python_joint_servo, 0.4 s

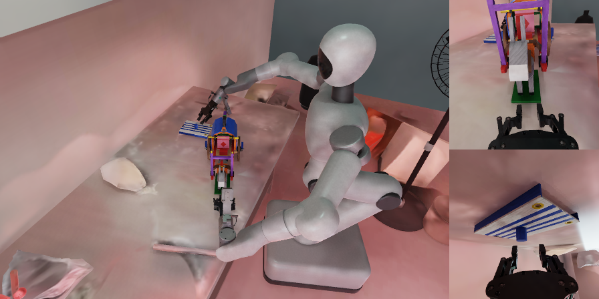R joints 81 51 -107 -55 -104 -18 -31, 632 -326 72, 57 40 -72, -58 81 0, 34. L joints -62 54 103 -54 -81 -37 -73, 436 222 63, 15 -96 -24, -99 -15 -3, 24. Camera 349 975 1016, 8 -74 -66, -99 -11 0
right.servo_j([1.422, 0.888, -1.859, -0.956, -1.807, -0.319, -0.548])
right.gripper.move(0.034)
left.servo_j([-1.080, 0.936, 1.797, -0.943, -1.409, -0.649, -1.268])
left.gripper.move(0.024)

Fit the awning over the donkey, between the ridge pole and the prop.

right.servo_j([1.406, 0.891, -1.855, -0.929, -1.800, -0.297, -0.561])
right.gripper.move(0.035)
